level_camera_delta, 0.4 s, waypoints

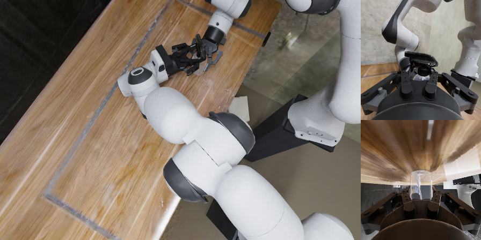R 75 887 490, -46 38 -80, 87 0 -50, 56. L 73 808 503, 89 0 46, 46 -9 -88, 50. Camera 940, 0 96 27, 100 0 0

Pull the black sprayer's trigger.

R500501497500499500460 L499500502500500500534
